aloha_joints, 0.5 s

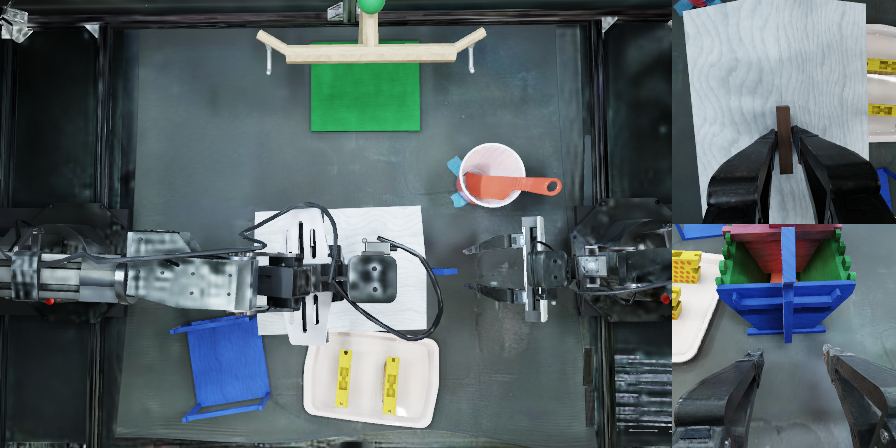R joints 8 -27 82 14 -32 -8, -12 -189 95, -1 90 -43, 100 1 0, 44. L joints -2 2 -2 1 63 -5, -11 12 229, 1 -42 -91, -100 -3 0, 10. Camera 5 0 900, 7 2 -100, -1 -100 -2
[-0.034, 0.037, -0.027, 0.026, 1.093, -0.086, 0.16, 0.144, -0.468, 1.440, 0.248, -0.553, -0.140, 0.69]

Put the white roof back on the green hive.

[-0.051, 0.033, -0.029, 0.030, 1.076, -0.092, 0.00, 0.144, -0.468, 1.440, 0.248, -0.553, -0.140, 0.70]
